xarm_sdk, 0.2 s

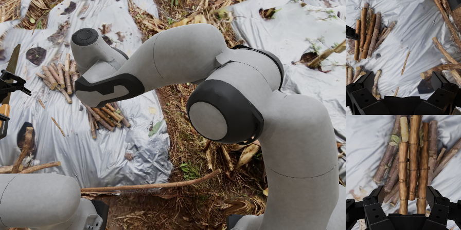R 441 311 159, 15 21 -96, -86 51 -2, 62. L 262 467 309, 21 -11 -97, -86 45 -24, 85. Camera -65 -34 833, 54 5 -84, 9 -100 0
right.set_servo_cartesian([440.8, 311.3, 159.3, -178.7, 15.2, -120.1])
right.set_gripper_position(617)
left.set_servo_cartesian([262.4, 467.0, 309.5, -166.2, -0.2, -117.7])
left.set_gripper_position(849)

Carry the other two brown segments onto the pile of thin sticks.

right.set_servo_cartesian([426.0, 293.1, 198.9, -180.1, 13.7, -120.2])
right.set_gripper_position(847)
left.set_servo_cartesian([262.4, 467.2, 309.6, -166.2, -0.2, -117.6])
